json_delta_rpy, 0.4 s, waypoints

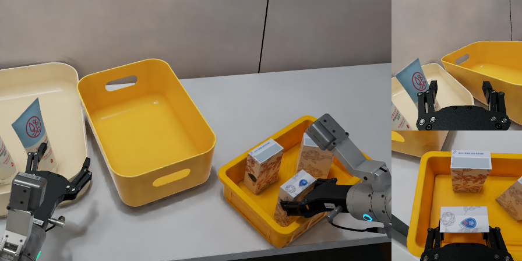R 476 -288 70, 62 36 -69, 50 -87 0, 54. L 586 110 135, 91 -40 11, -36 -89 -27, 72. Camera 12 -11 760, 68 -13 -72, -18 -98 1

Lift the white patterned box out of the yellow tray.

{"right": {"position": {"x": -0.5, "y": -0.2, "z": 70.6}, "rotation": {"roll": 1.3, "pitch": -2.2, "yaw": 2.4}, "grip": 0.19}, "left": {"position": {"x": -16.5, "y": -0.4, "z": 46.1}, "rotation": {"roll": 2.1, "pitch": 2.9, "yaw": -7.8}, "grip": 0.00}}
